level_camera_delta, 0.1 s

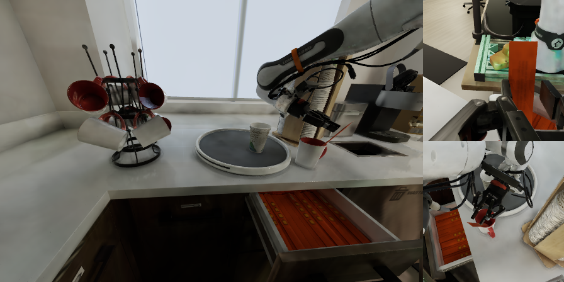R 445 146 471, 59 34 -73, -78 0 -63, 36. Camera 326, 1 41 91, 100 -3 0

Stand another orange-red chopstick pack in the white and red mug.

R501497499499500499499
